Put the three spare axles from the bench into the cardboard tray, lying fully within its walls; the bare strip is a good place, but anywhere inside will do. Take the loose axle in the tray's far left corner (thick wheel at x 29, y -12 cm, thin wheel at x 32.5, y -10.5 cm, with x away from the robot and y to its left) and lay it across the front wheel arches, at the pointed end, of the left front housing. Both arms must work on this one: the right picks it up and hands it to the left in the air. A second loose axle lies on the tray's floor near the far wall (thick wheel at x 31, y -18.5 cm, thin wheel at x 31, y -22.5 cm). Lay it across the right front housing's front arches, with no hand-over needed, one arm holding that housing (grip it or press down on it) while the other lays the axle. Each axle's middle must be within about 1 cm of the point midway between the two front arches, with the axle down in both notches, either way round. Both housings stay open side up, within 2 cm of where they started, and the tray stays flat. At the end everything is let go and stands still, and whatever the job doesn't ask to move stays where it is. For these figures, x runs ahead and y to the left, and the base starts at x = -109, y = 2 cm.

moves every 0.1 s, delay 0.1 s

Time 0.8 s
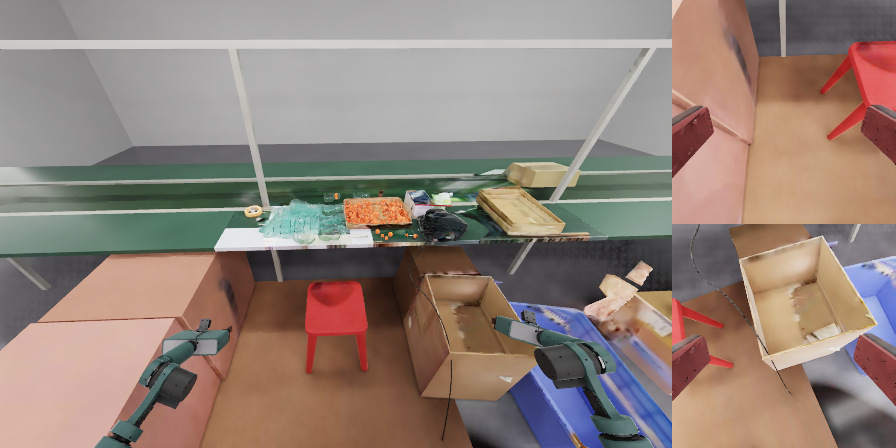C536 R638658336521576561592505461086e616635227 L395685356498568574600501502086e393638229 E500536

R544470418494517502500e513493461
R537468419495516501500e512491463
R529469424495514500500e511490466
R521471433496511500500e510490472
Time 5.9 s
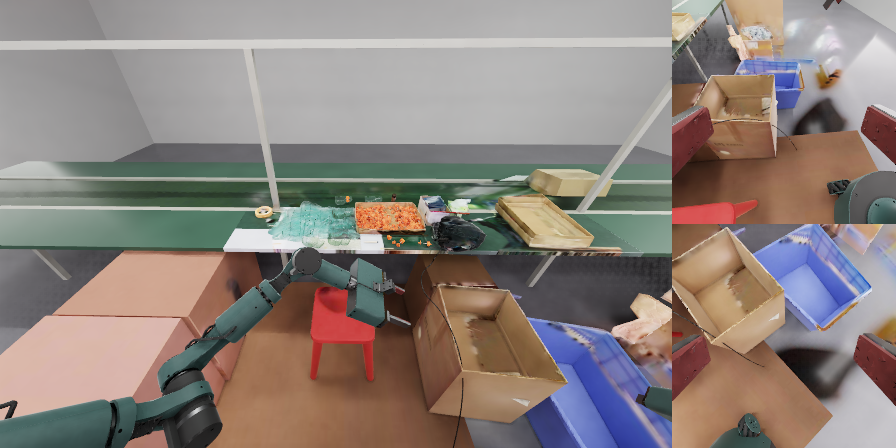C536 R664640288539582541573500432086e627633208 L544628340588547490489499401086e436611290 E500536

B516493514
B516493515
B517492515
B517492515
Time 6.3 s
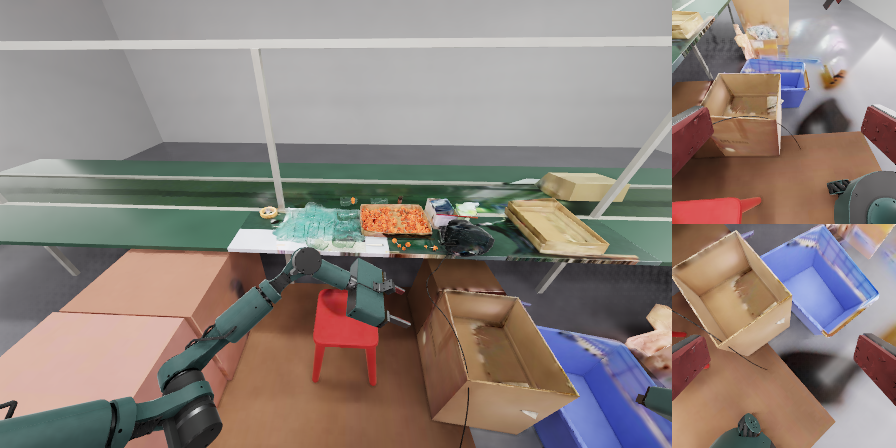C536 R662639288539582541573500431086e625633208 L543627340588547490489499401086e435610291 E500536

B517492515
B517493515
B517493515
B517493515
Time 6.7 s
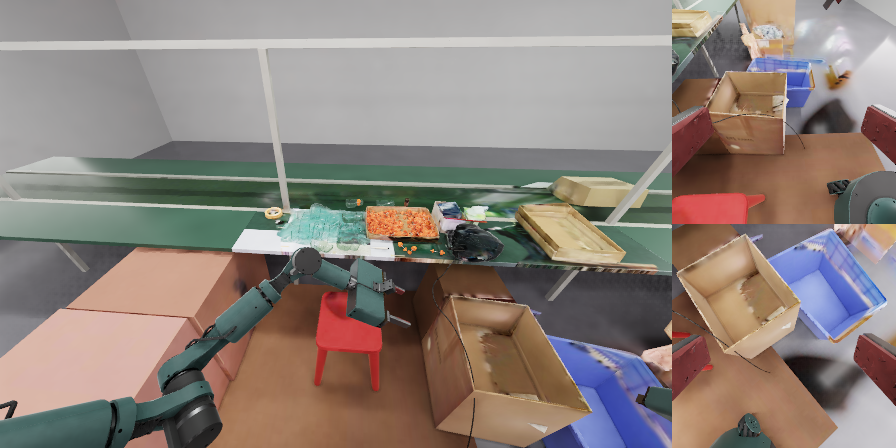C535 R662635289539582541573500431086e625628209 L543623341588547490489499401086e434606292 E500536

B517492515
B516492515
B516492515
B516493515
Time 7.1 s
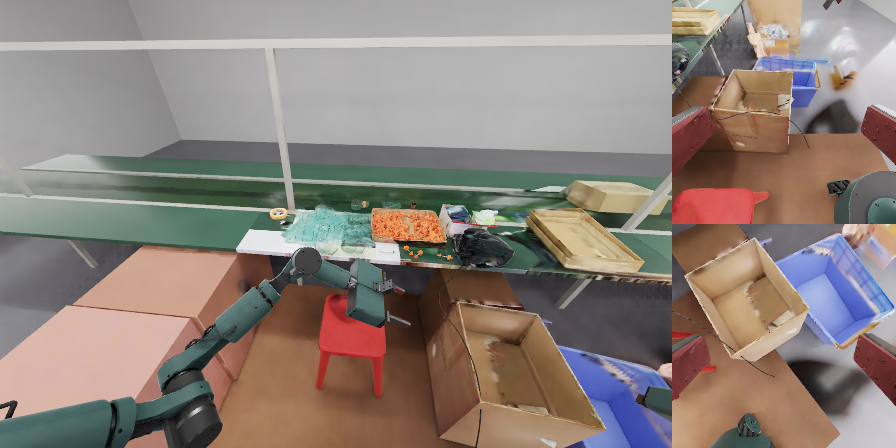C536 R660636286539582541573500431086e623629207 L541624338588547490489499401086e432607289 E500536

B517493515
B517493515
B517492515
B517492515
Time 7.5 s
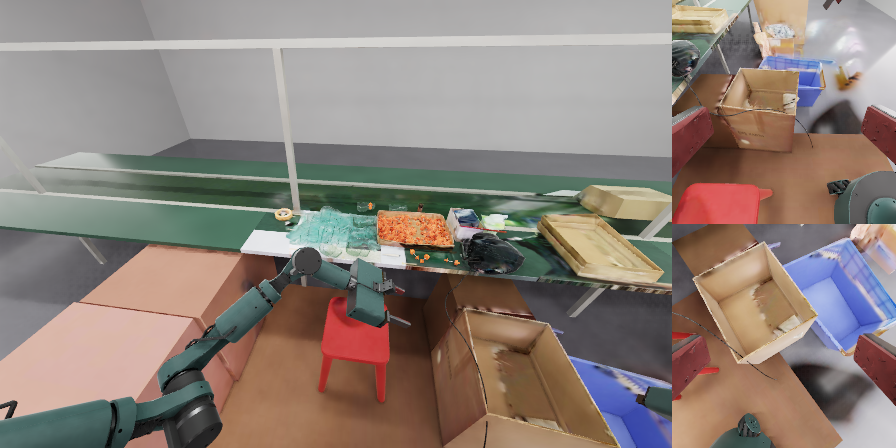C536 R663641284539582541572500431086e625635205 L544629337588547489488499401086e435612289 E500536

B516492515
B516492515
B516493515
B517493515
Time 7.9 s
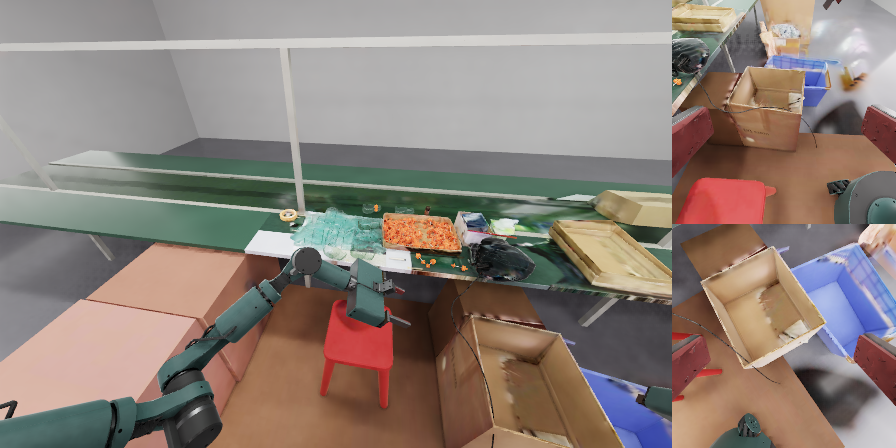C536 R664639290539582541572500431086e626633211 L545627342588547490489499401086e437610294 E500536

B517493515
B517492515
B517492515
B516492515
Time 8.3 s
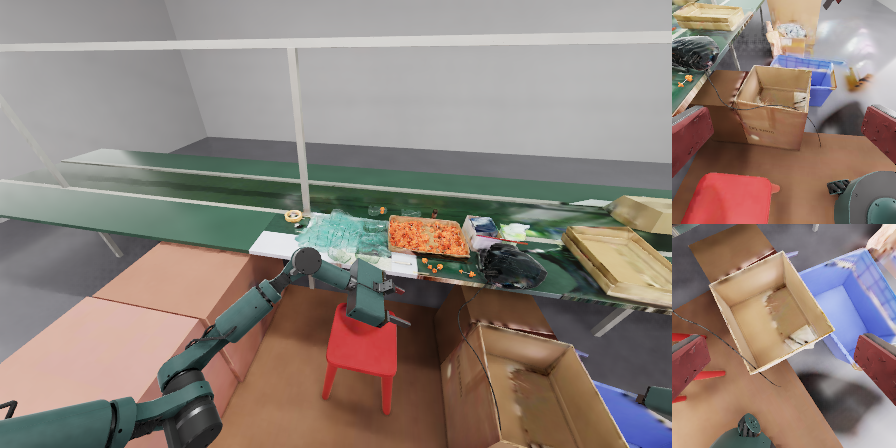C536 R662644290538582542574500432086e625637209 L542631340588547491490499400086e434614290 E500536

B516492515
B516493515
B517493515
B517493515
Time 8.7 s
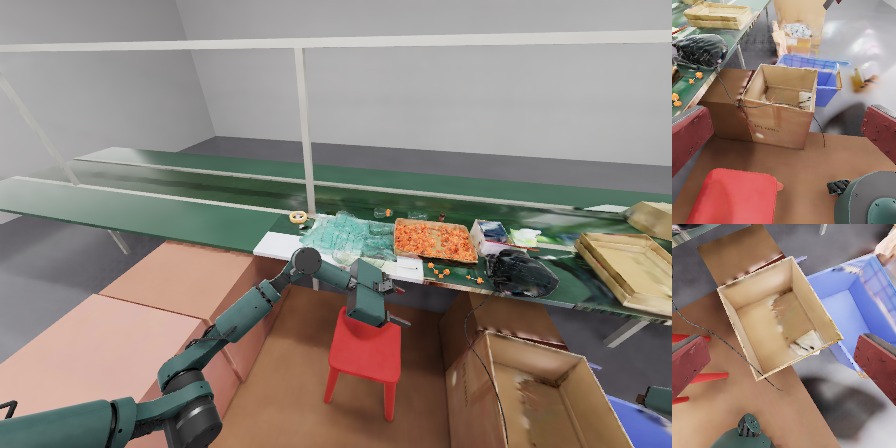C535 R662638288539582541573500431086e625632208 L543626339588547490489499401086e435609290 E500536

B517492515
B517492515
B516492515
B516492515
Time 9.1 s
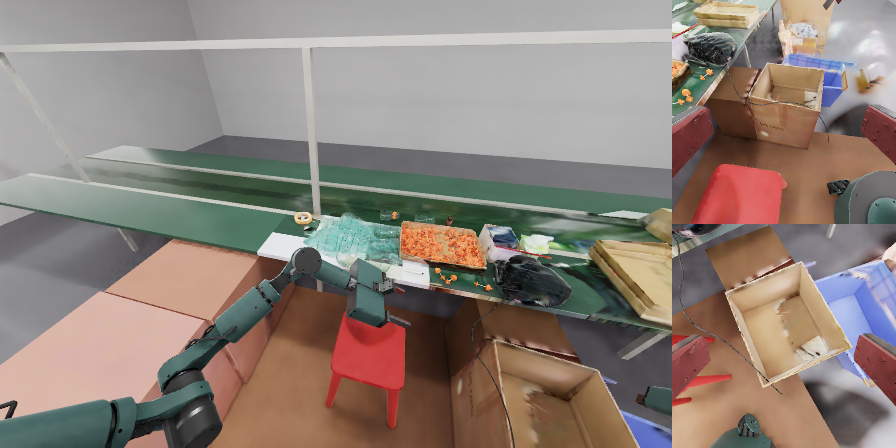C535 R662639288539582541573500431086e625632208 L543627340588547490489499401086e435610291 E500536

B516492515
B517493515
B517493515
B517493515
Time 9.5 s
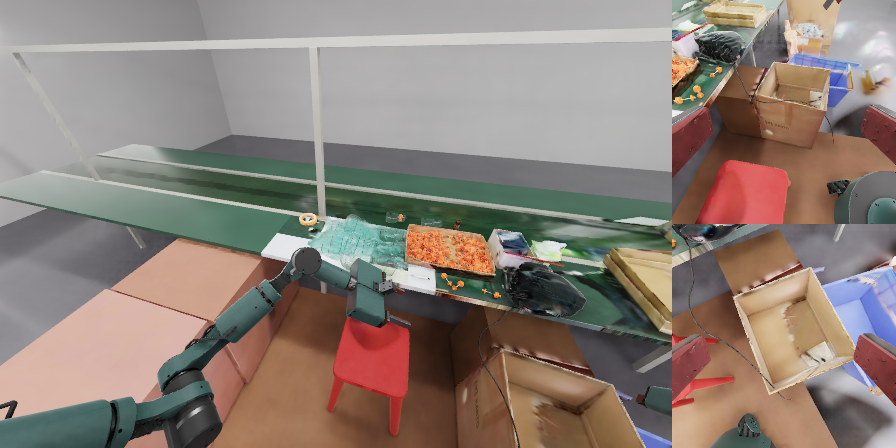C536 R663640291539582541573500432086e626634212 L543628343588547490489499401086e435611294 E500536

B517492515
B516492515
B516492515
B516492515
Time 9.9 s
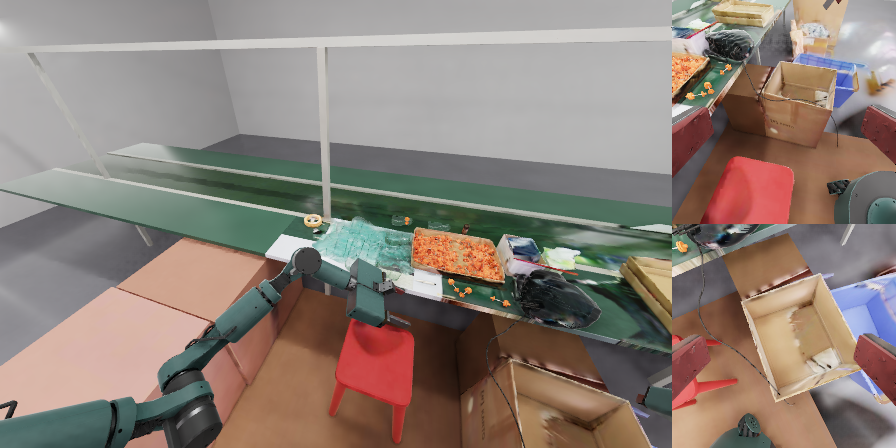C535 R661639288539582541573500431086e624632208 L542626339588547490489499401086e434610291 E500536

B516493515
B517493515
B517493515
B517492515
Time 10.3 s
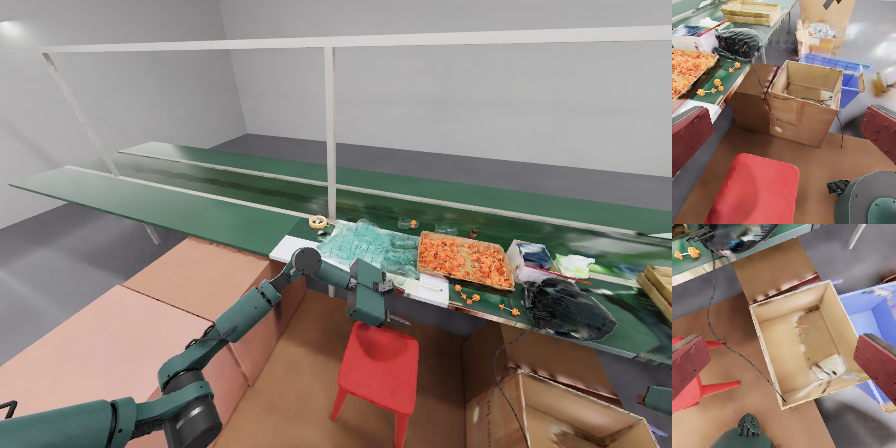C536 R665642286539582541573500432086e628636206 L545630337588547491490499401086e437613288 E500536

B517492515
B517493515
B516493515
B516493515
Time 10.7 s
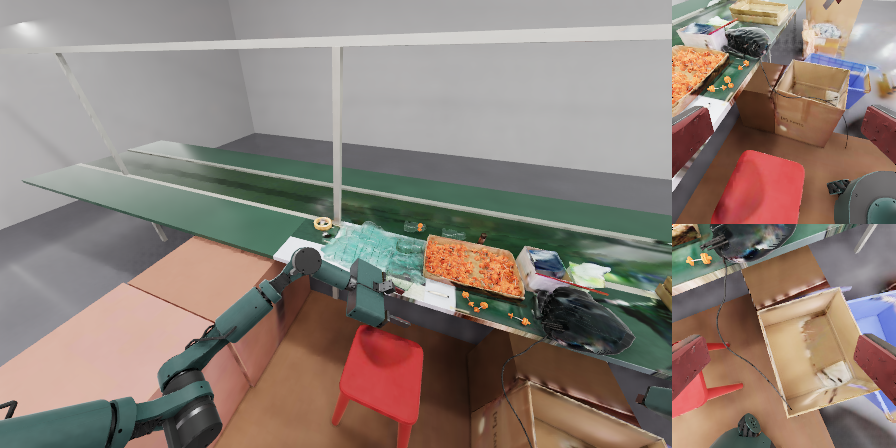C535 R666640293538582542573500432086e630634213 L547628343588547491490499400086e439611293 E500536

B516493515
B517493515
B517493515
B517493515
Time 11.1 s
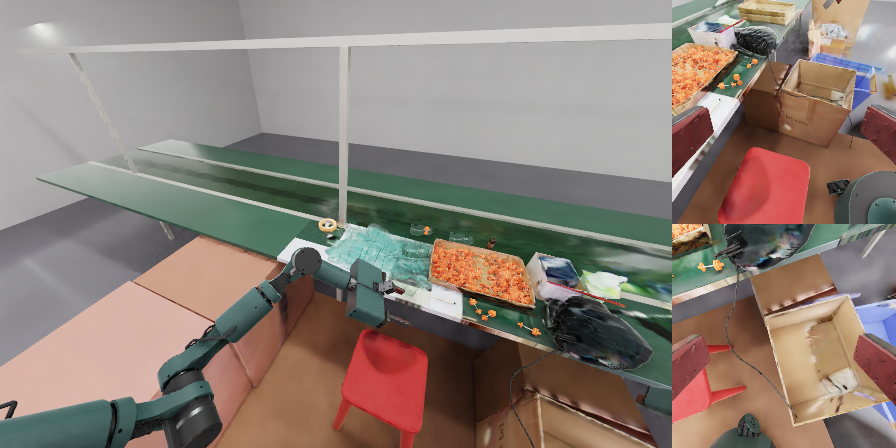C536 R661638285539582541572500431086e623632206 L542626338588547489488499401086e433609290 E500536

B517493515
B517493515
B517493515
B517493515
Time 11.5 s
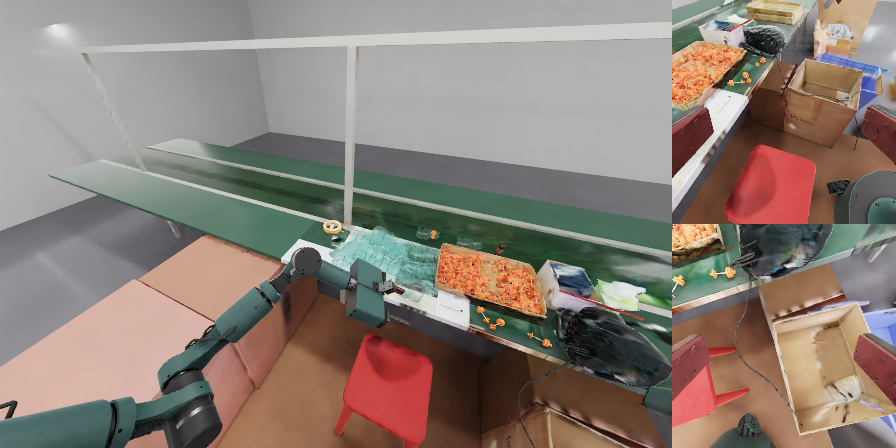C535 R661635288539582541572500431086e624628208 L543623341588547489488499401086e434606292 E500536

B517494515
B517494515
B517494515
B517493515
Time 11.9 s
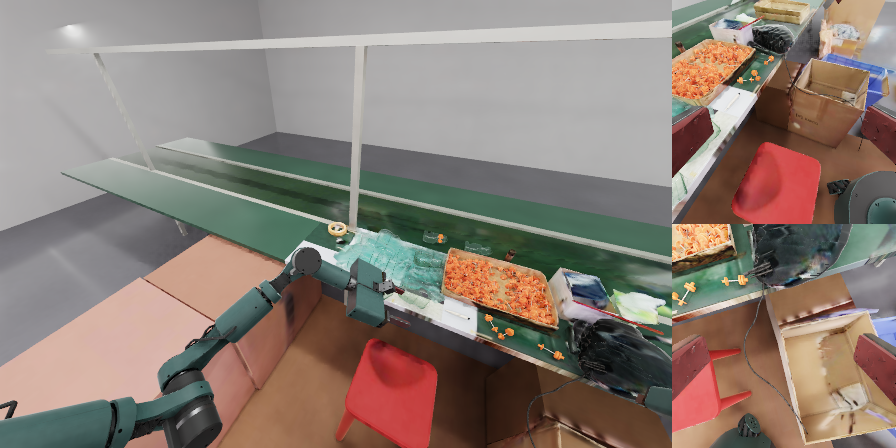C536 R662640285539582541572500431086e625633206 L543627338588547489489499401086e435610290 E500536

B517493515
B517493515
B517493515
B517494515
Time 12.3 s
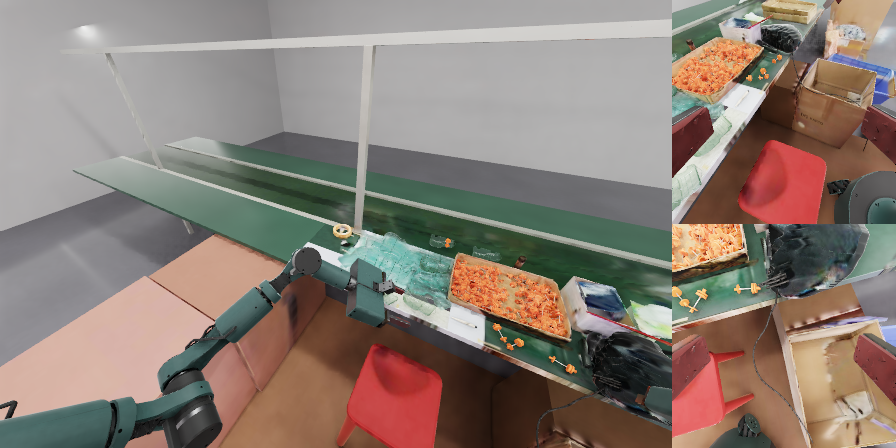C536 R661643288539582541572500431086e623637208 L542631340588547490489499401086e433614292 E500536

B517494515
B517494515
B517493515
B517493515
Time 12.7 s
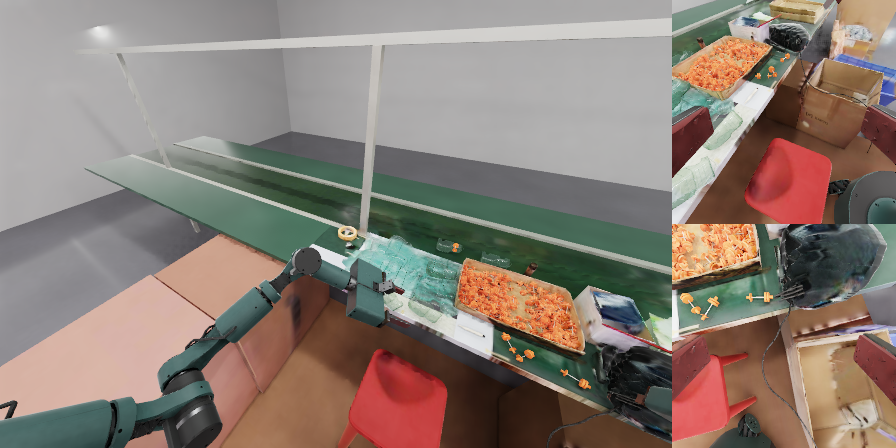C536 R663643290538582542573500432086e627636210 L543631340588547491490499400086e435614290 E500536

B517493515
B517493515
B517493515
B517494515
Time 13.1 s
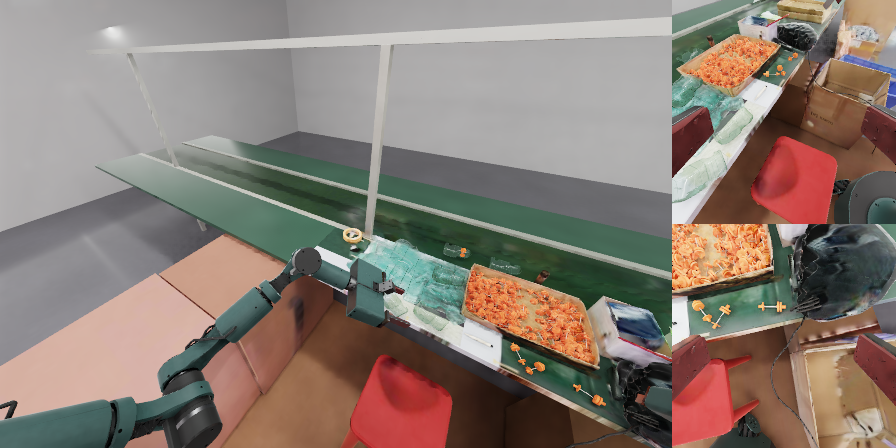C535 R666637290539582541573500432086e630631210 L547625341588547491490499401086e439608291 E500536

B517494515
B517494515
B517493515
B517493515
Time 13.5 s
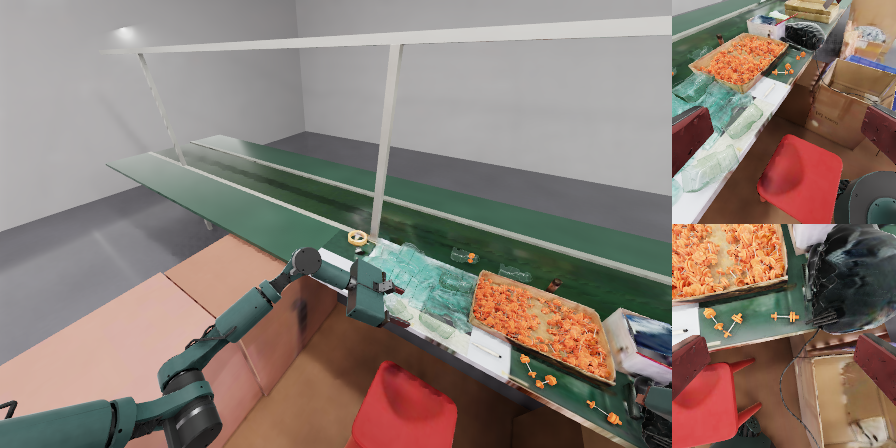C535 R665639281540582541572500430086e626633202 L546627335588547489488499401086e437610287 E500536

B517493515
B517493515
B517493515
B517493515
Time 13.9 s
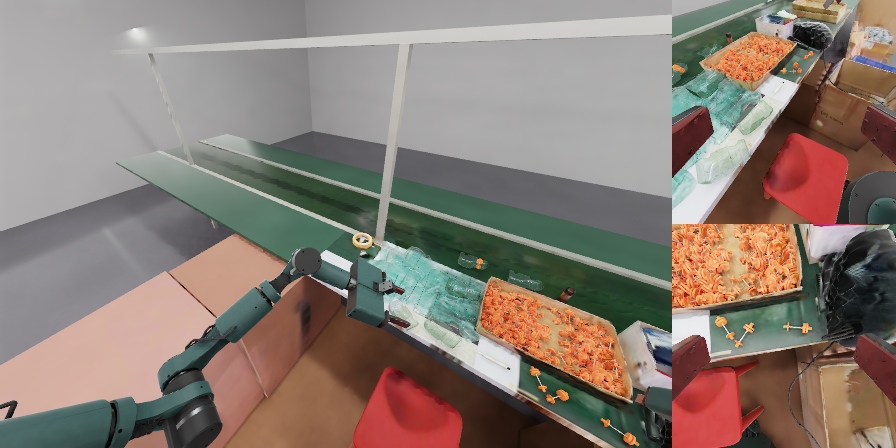C536 R661640282540582541572500430086e623633203 L543627336588547489488499401086e434611289 E500536

B517493515
B517494515
B517494515
B517494515
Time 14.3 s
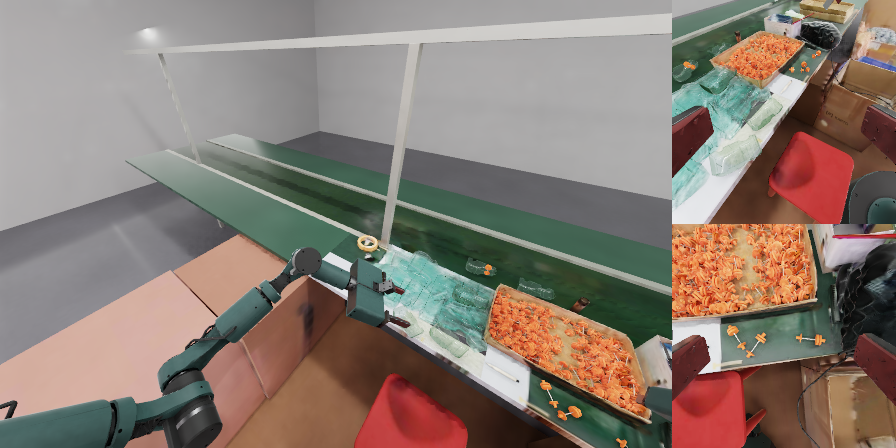C536 R662642287539582541573500432086e625636207 L542630338588547491490499401086e435613288 E500536

B517493515
B517493515
B517493515
B517493515
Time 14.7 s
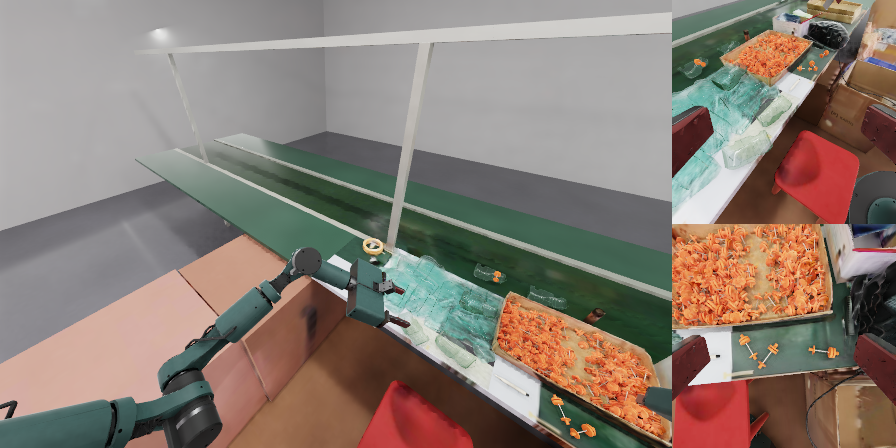C536 R662636286539582541572500431086e625630207 L543624339588547489489499401086e435607291 E500536

B517493515
B517493515
B517493515
B517493515
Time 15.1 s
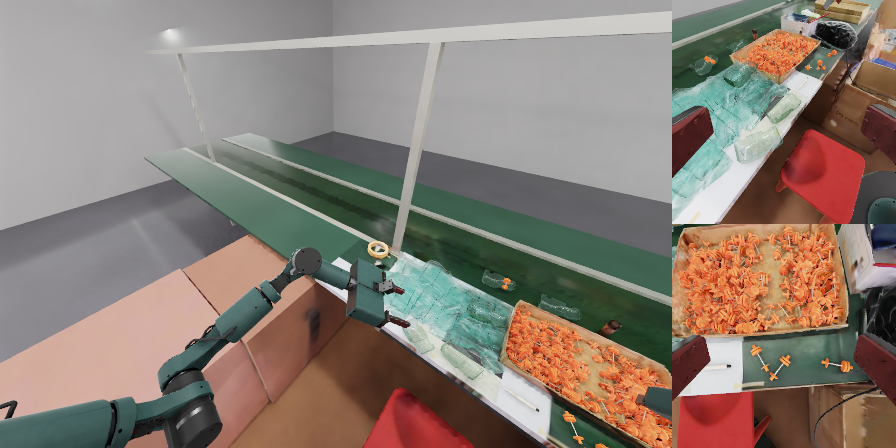C536 R663640286539582541573500431086e626634205 L544628337588547490489499401086e436611288 E500536

B512495510
B508497506
hold
hold
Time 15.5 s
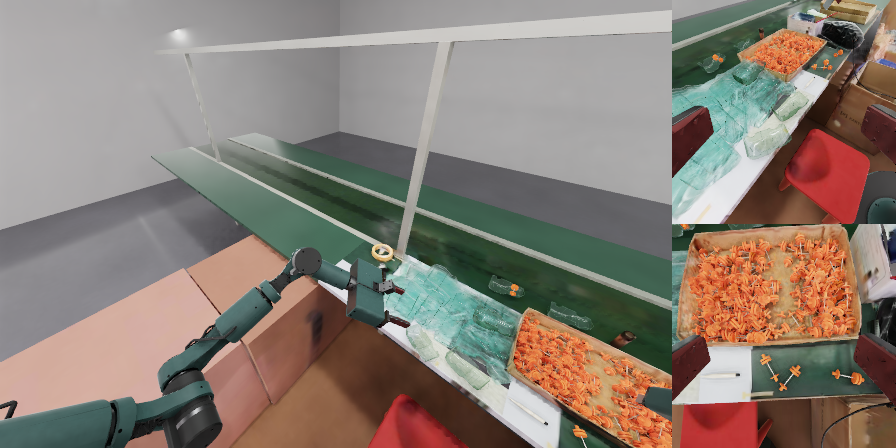C536 R663642285539582541572500431086e625635205 L544629337588547489488499401086e435613289 E498538

hold
E395556
E395556
E441520
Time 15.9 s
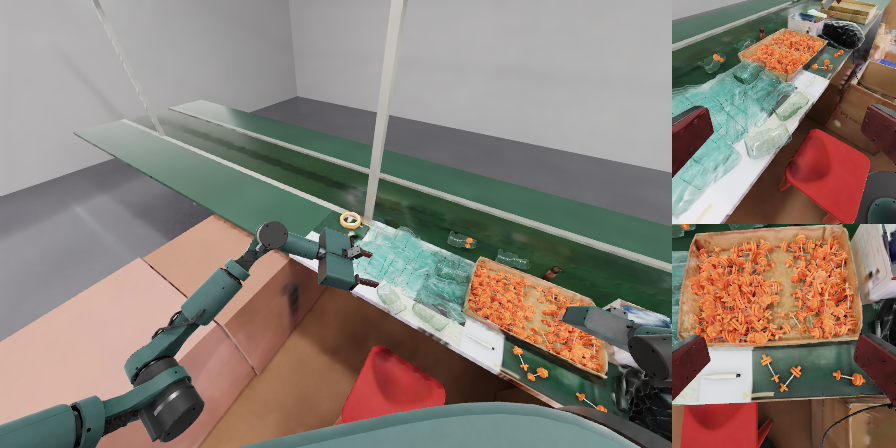C542 R655640308532582547582500443086e630634223 L529628341588547503504499400086e430611276 E488544

E487502
hold
hold
R497505503498497499500e504498501
R489517509494490498500e514493502
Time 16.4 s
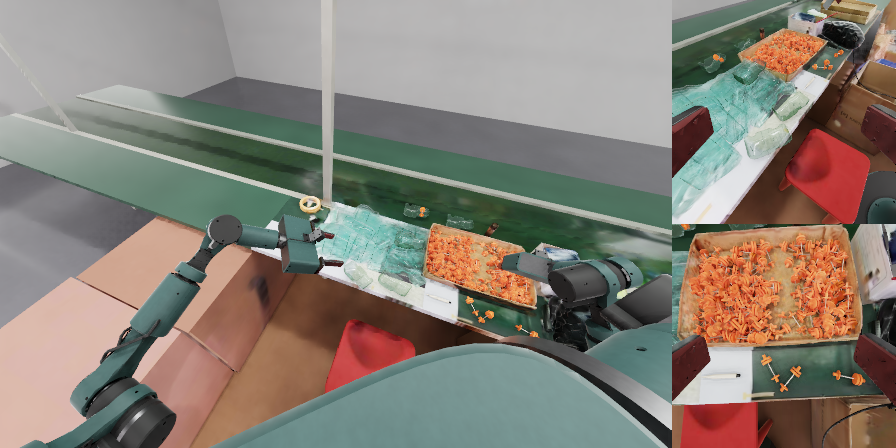C547 R635638340521583551593499462086e631629252 L506624347586547521525499403086e421608263 E479547

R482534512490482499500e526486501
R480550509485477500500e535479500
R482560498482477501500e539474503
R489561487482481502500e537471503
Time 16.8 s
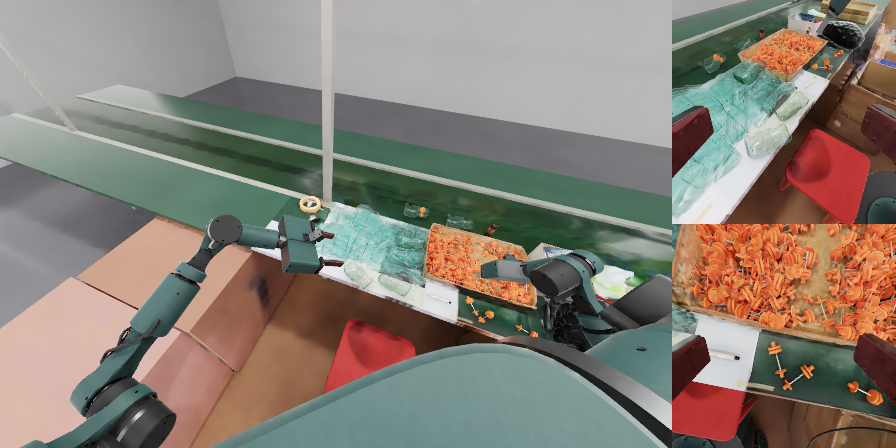C547 R626658344507592538600495495086e642621253 L506624347586547521525499403086e421608263 E479547

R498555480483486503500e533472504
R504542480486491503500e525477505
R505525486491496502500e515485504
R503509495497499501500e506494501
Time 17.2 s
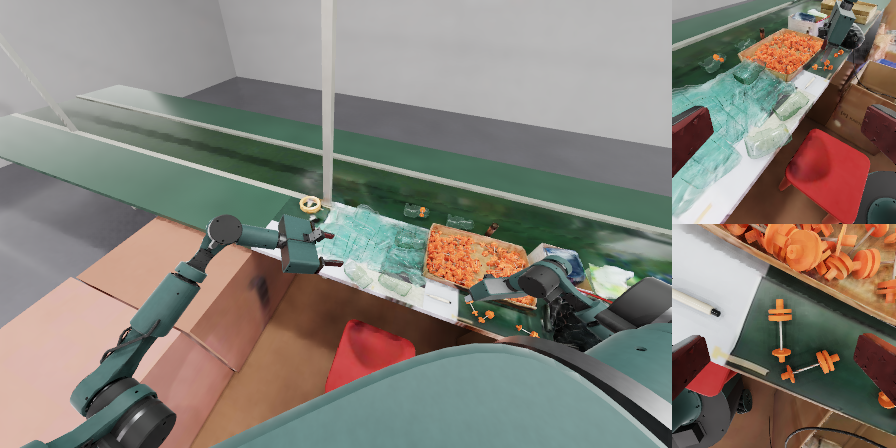C547 R626676336499598518600500510086e653612254 L506624347586547521525499403086e421608263 E479547

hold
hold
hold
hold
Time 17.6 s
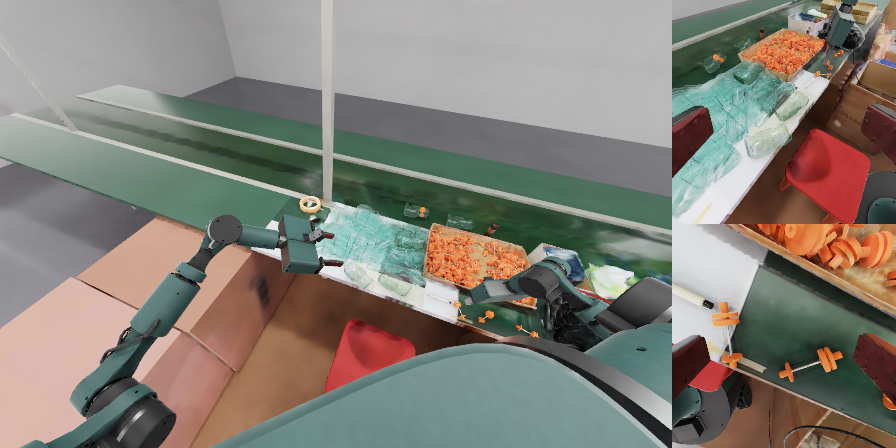C547 R626677336498598518599500510086e654611255 L506624347586547521525499403086e421608263 E479547

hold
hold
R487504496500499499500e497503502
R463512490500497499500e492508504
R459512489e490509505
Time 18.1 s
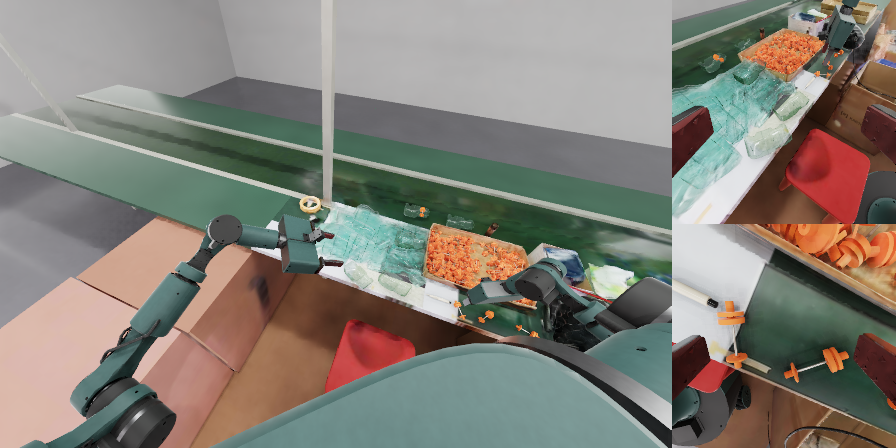C547 R619679334499598518599499512086e653612255 L506624347586547521525499403086e421608263 E479547

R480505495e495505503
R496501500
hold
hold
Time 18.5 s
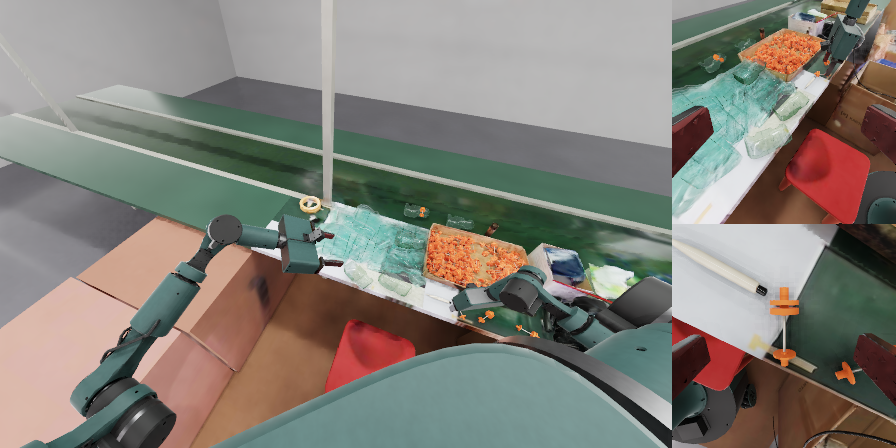C547 R613681332498598518599500514086e651614256 L506624347586547521525499403086e421608263 E479547

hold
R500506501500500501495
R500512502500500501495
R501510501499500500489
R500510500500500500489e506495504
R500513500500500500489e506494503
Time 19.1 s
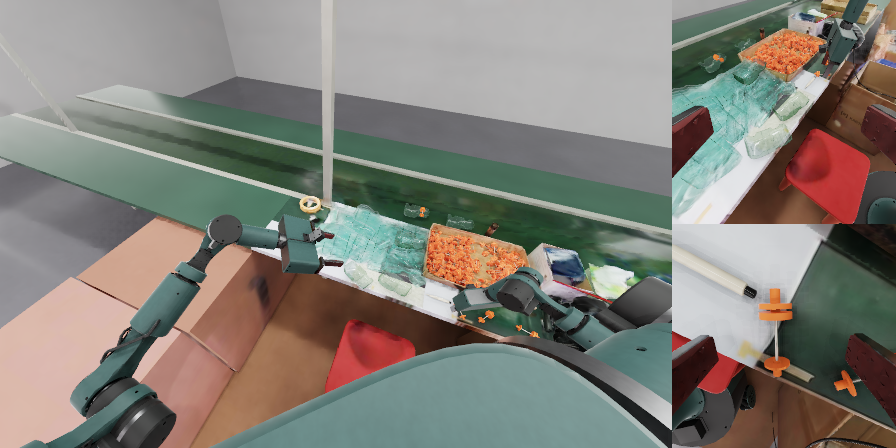C547 R613685334497598518599500513073e651614256 L505624347586547521525499403086e421608263 E479547

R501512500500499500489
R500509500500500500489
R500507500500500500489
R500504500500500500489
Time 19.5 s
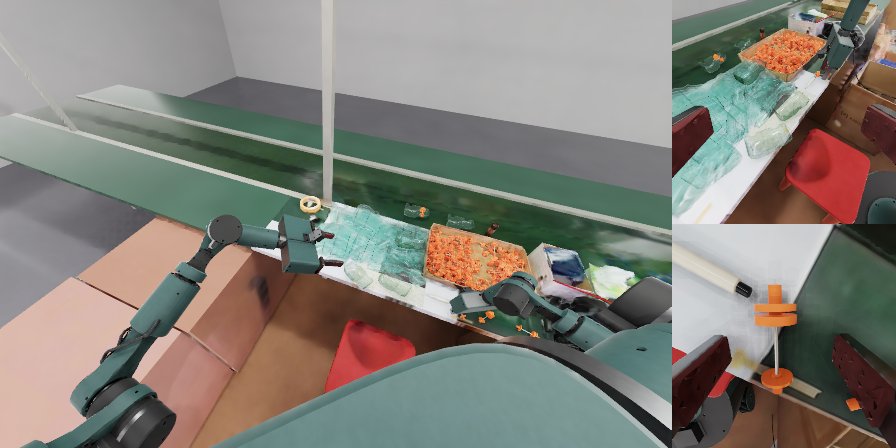C547 R614689333498598518599500513055e652613257 L506624347586547521525499403086e421608263 E479547

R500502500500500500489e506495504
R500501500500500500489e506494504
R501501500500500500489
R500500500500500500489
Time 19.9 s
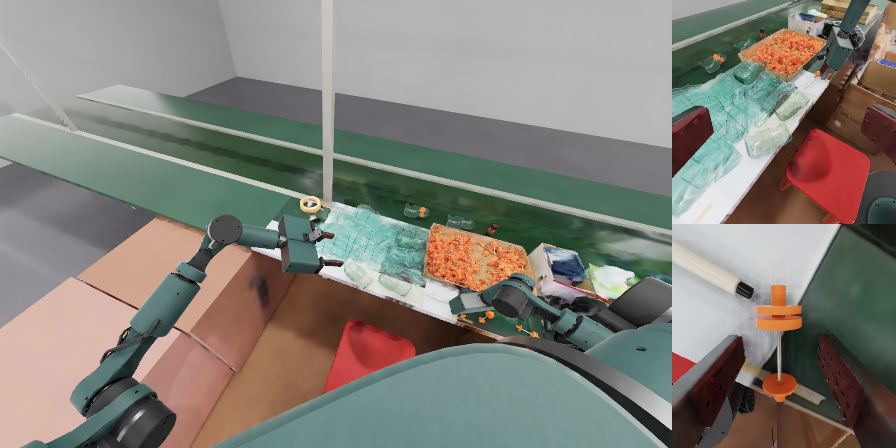C547 R614690333498598518599500514038e653612257 L506624347586547521525499403086e421608263 E479547

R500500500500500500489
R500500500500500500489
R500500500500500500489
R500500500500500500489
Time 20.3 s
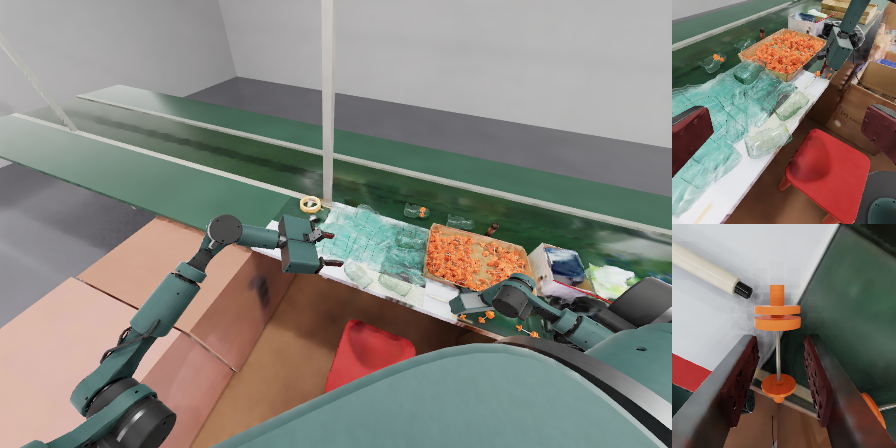C547 R614690333498598518599500514021e653612257 L506624347586547521525499403086e421608263 E479547

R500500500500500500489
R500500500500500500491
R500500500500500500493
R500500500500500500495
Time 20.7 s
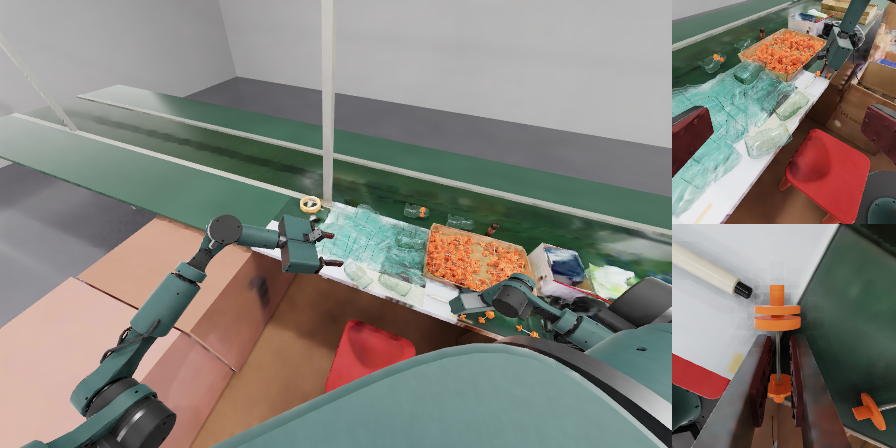C547 R614690333498598518599500514005e653612257 L506624347586547521525499403086e421608263 E479547

R500500500500500500495
hold
hold
hold
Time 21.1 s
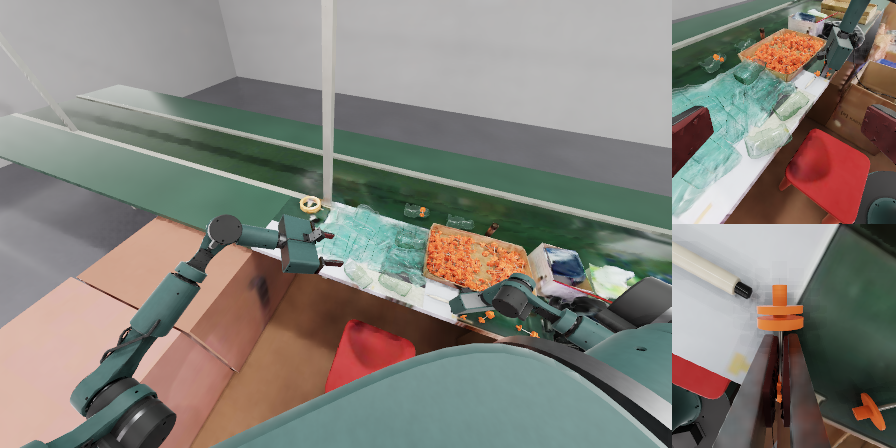C547 R614690333498598518599500514001e653612257 L506624347586547521525499403086e421608263 E479547

hold
R500494500500500500505
R500488500
R500487500
R500487500
R500486500
